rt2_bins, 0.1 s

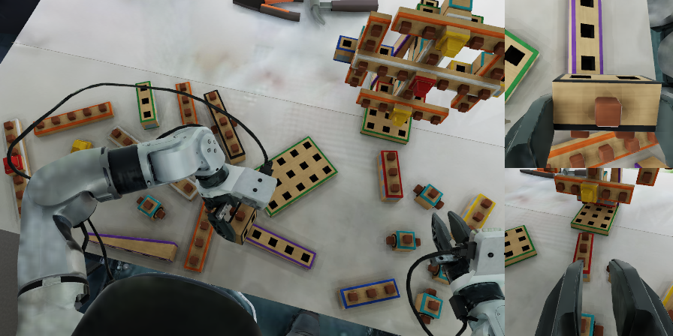R 295 -281 141, 90 29 -32, 30 -95 0, 21. L 236 25 67, -33 -43 -84, -94 17 28, 63. Camera 90 -33 687, 37 9 -92, 24 -97 0

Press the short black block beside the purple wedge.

0 128 128 128 128 128 128 191 128 128 128 128 128 128 186
